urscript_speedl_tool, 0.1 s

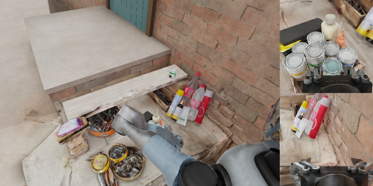R 690 867 502, -27 58 77, 94 0 33, 104. L 163 1037 659, -12 73 67, 98 -3 20, 56. Camera 1099, 1 69 72, 100 -1 0

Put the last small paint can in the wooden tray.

speedl(in_tool([0.000, 0.000, 0.000, 0.00, 0.00, 0.00]), a=5) # right
rq_move(0) # right
speedl(in_tool([0.002, 0.001, -0.068, 0.00, 0.00, 0.00]), a=5) # left
rq_move(97) # left
